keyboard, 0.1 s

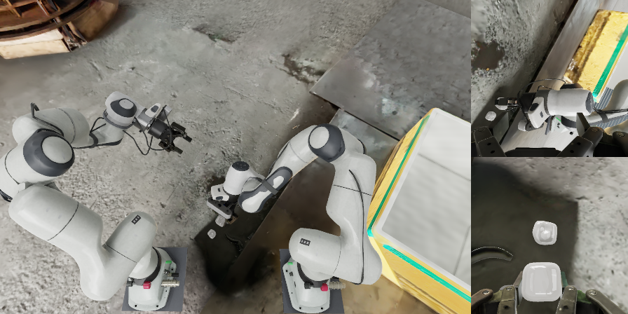R -67 1273 343, -27 88 -39, -82 1 58, 45. L -209 989 587, 81 47 -35, 55 -82 18, 87. Camera 1302, 0 88 48, 100 0 0

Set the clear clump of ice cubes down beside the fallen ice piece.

R> x40
